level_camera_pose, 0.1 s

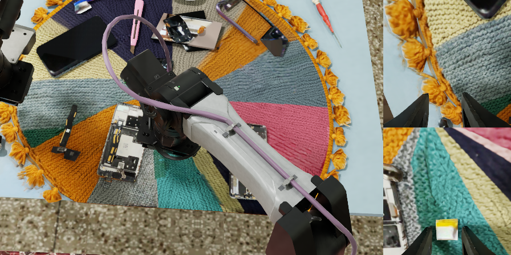R 72 841 338, 3 99 14, 97 0 -23, 26. L -206 798 400, 3 98 18, 97 1 -22, 29. Camera 861, 13 91 40, 99 -14 0
R518710335503599514597500477026 L449699350503598518597501478029

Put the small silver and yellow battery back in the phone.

R519712334505599514597499477019 L449699350503598518597501478028
